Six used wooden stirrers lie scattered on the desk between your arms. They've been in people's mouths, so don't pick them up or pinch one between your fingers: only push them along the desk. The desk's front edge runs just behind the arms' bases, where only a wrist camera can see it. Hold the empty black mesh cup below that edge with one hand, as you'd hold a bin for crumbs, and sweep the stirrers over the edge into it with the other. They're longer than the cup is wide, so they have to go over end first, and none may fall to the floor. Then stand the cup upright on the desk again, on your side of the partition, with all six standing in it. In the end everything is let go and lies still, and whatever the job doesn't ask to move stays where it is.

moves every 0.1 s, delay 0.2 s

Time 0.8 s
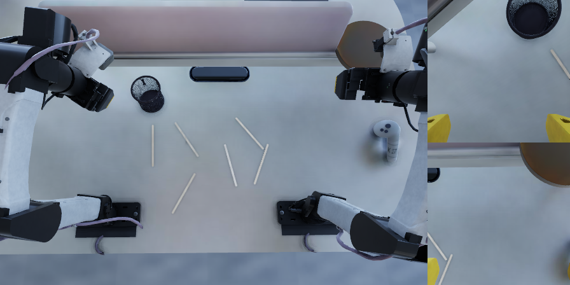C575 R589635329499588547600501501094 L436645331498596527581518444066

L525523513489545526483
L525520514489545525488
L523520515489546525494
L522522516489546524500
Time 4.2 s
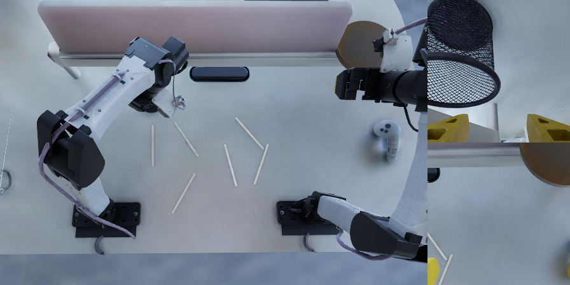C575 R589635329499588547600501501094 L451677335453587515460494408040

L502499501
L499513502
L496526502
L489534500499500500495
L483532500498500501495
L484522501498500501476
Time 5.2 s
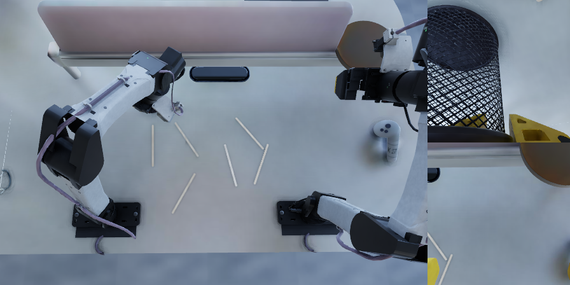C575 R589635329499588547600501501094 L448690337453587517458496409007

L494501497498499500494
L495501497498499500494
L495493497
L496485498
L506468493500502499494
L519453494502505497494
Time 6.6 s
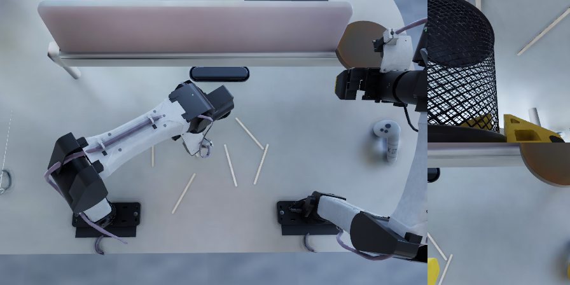C575 R589635329499588547600501501094 L478677310464586536421492439007

R491502496499498499460 L527492424501520494494
R482504492497495498460 L522491422501519493494
R459511482494489495460 L515491419500518492494
R443514473493485493460 L511491419499517492494
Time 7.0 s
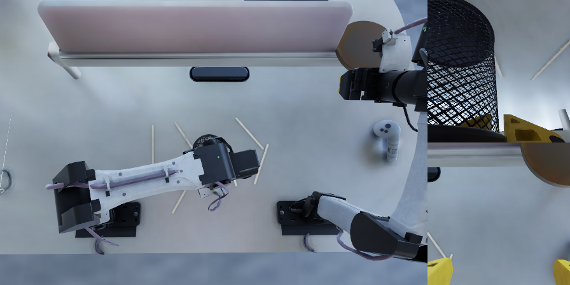C575 R588636329498589546600501503064 L489677288476586545407494463007

R433519466492483491460 L504492418499515492494
R434521465492485490476 L499493418498514492494
R435526466492487490495 L493493418498513492494
R437529469493488490500 L489493419497511492494
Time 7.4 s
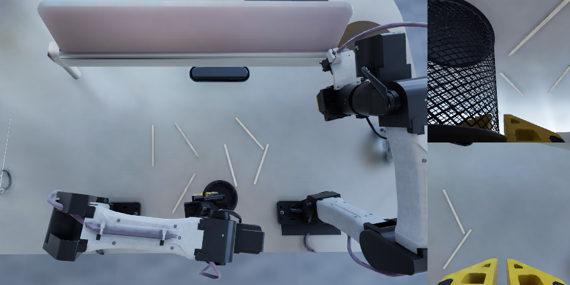C575 R562643318494594533595495532000 L494677257494586551400498493007

R437534471492489490500 L485493419496509491494
R436537472491489489500 L483494418495508491494
R435540473492488489500 L477506422495505491494
R434541473492487491500 L472516426495503491494
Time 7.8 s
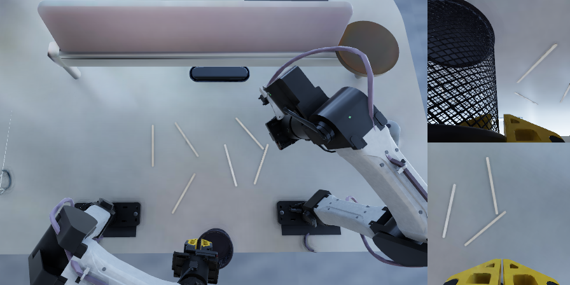C575 R538653306498598522584490554000 L489676229509586550401503514007

R435544474493487492500 L480542451501498491494
R434546473492486492500 L489562474507493490494
R434548472492485493500 L494578500515491492494
R431548473492485495500 L498581514519491491494
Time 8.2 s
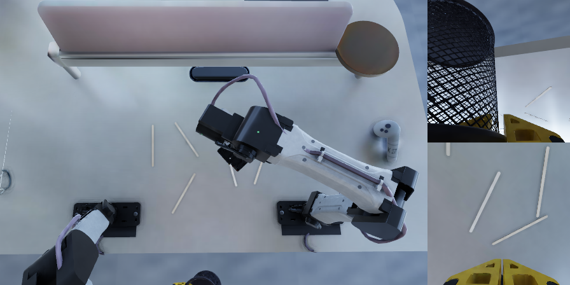C575 R518667297506599513572486568000 L482685209520585548403509523007

R435550475492485497500 L501573516516493491494
R439553477492486498500 L502566516513495491494
R453551481494488498500 L502552516509496493494
R462547485495490499500 L501543515506498494494
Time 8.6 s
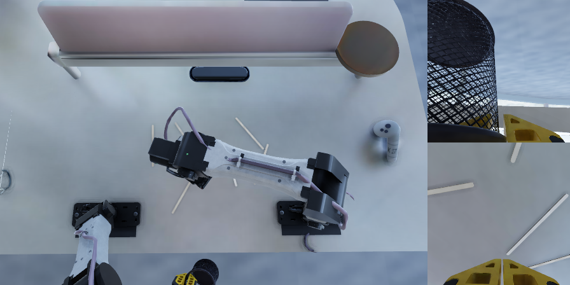C575 R496689287515599504557488581000 L481718212519574565402510518007

R475532490497493501500 L501527511504498495494
R482520495498495502500 L502517509503499496494
R489518497499496502500 L502507507502499497494
R492523498500497502500 L502502506501499497494
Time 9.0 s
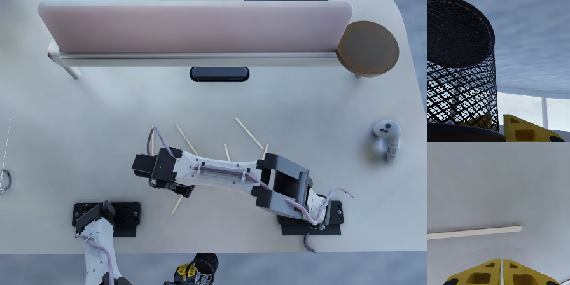C575 R488703283518598501551490586000 L481730214520570568402511518007

R497528497 L501499506501498497494
R503530495499498497500 L501499505501498497494
R503524496499498497500 L502499505501498497494
R502517496499498498500 L502499505501499498494
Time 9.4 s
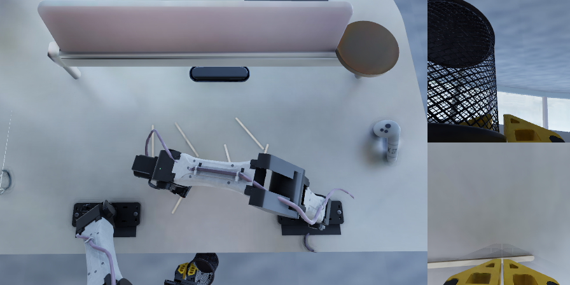C575 R485709284513599502550491586000 L481732215521570568402512518007

R502516496499498498500 L502499505
R502516496499498498500 L501499505
R503516496499498498500 L501499505
R503516496499498498500 L501499505
R503516496499498498500 L502498505
R503516496499498497500 L502498505
R503516496499498497500 L502498503
R502516496499498498500 L501498503
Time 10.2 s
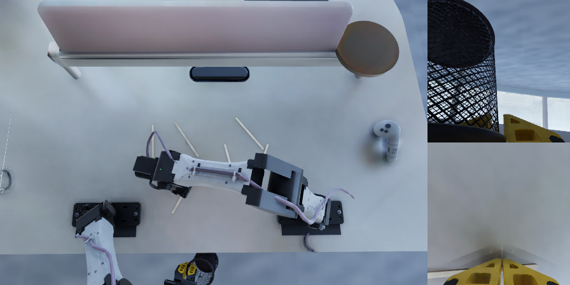C575 R485710284514599502550491586000 L481732215521570568402512518007

R502516496499498498500 L501499502
R503516496499498497500 L501498503
R503516496499498497500 L502498503
R502516496499498497500 L502498503
R502516496499498497500 L501498502
R502515496499498498500 L501498502
R502516496499498498500 L502499502
R503516496499498497500 L502499503
R503516496499498497500 L502498503
R502516496499498497500 L501498502
R502516496499498497500 L501499502
R502516496499498498500 L501499502
R502516496499498498500 L502498503
R503516496499498497500 L502498503
R503516496499498497500 L501499503
R502516496499498497500 L501499502
R502516496499498497500 L501498502
R503513494499497498500 L502498503
R503509493499495497500 L502498503
R505510488499492497500 L502499503
R506510484499488498500 L501498502
R508510478499486498500 L501498502
R510510472498484497500 L501498502
R511510468497483496500 L502498503
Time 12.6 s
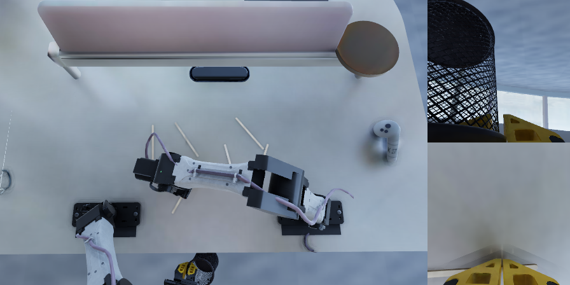C575 R485710284513599505546490588000 L481732215521570569402512518007

R511510467496484497500 L502498503
R512510467496484497500 L501499502
R513510466496484497500 L501499502
R513510464496483497500 L501499502
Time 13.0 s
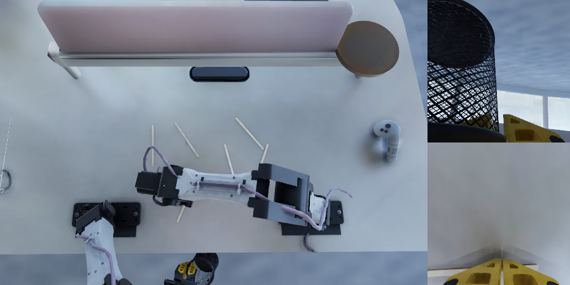C575 R486710278512599508533488594000 L481732215521569569402512518007

R514510463496482497500 L501499502
R514510461496480496500 L501499502
R515510460496479496500 L501499502
R515510459496478497500
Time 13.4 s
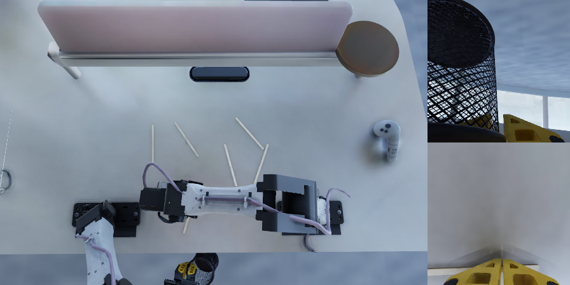C575 R488710270510599511518488598000 L481732215521569569402512518007

R516510458496477497500
R516510457495476498500
R516510457495475498500
R516510458495475498500
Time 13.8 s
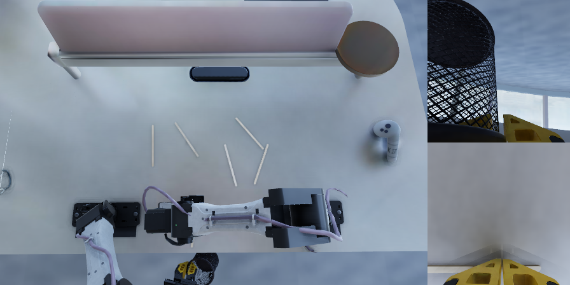C575 R489710260506599513497487599000 L481732216522569569402513518007

R517510457495474498500
R517510457495479498500
R517510457495483498500
R516510457495494497500
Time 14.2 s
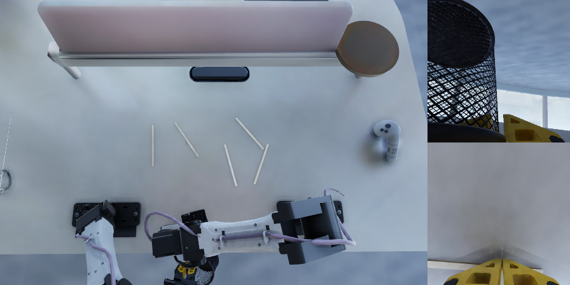C575 R491710249500599514475486596000 L481732216522569569402513518007

R516510458495502496500
R514509460495509496500
R512509464495513496500
R508509472496513496500
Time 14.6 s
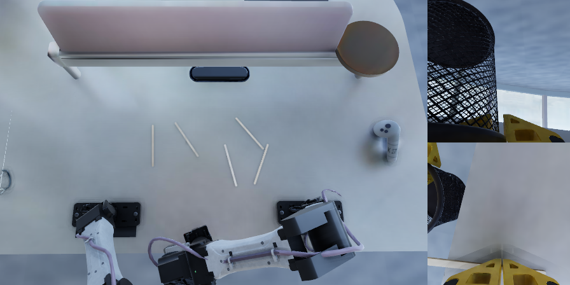C575 R493710238497599513467487593000 L481732216522569569402513518007

R506509478496511497500
R505509484497507497500
R505509487497504497500
R505509489497502496500
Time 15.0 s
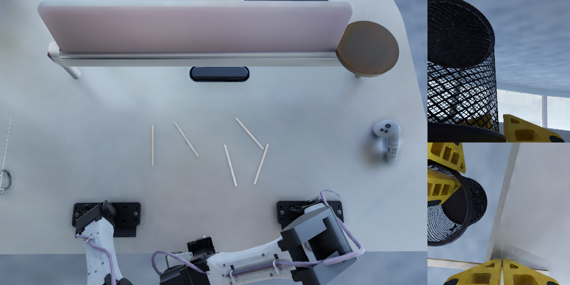C575 R495710232498599512477488597000 L481732216522569569402513518007

R505509490497501496500
R505509490498500496500
R504509490498500496500
R504509490497500496500
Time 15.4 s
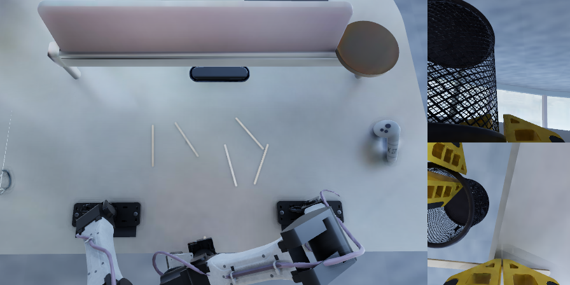C575 R495710232498599512480488597000 L481732216522569569402513518007

R504509490497500496500
R493490492495500503500
R481470495493500509500
R486460507490499506500
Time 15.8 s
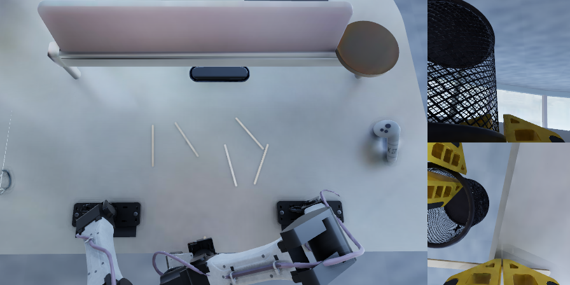C575 R495710232498599512480488597000 L481732216522569569402513518007

R490451518489499504500
R497458536492498504500
R502470544495496506500
R513481557498494504500
